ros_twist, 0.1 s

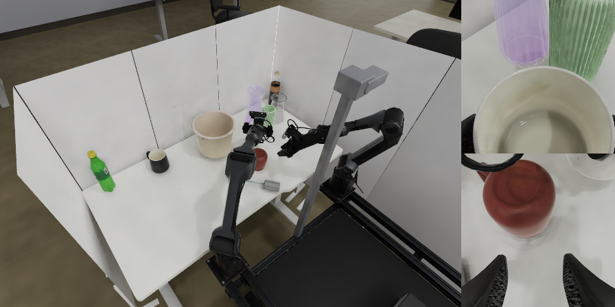R 243 -175 139, 58 33 -74, 46 -89 -4, 40. L 424 -176 145, 58 -55 -60, -70 -71 -3, 87. Camera -351 527 1049, 57 -39 -72, -57 -82 0

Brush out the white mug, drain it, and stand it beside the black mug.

right_twist: {linear: {x: 0.001, y: -0.004, z: 0.000}, angular: {x: 0.01, y: -0.01, z: -0.04}}
right_gripper: {position: 0.040}
left_twist: {linear: {x: -0.038, y: 0.082, z: 0.085}, angular: {x: 0.03, y: -0.04, z: -0.01}}
left_gripper: {position: 0.046}
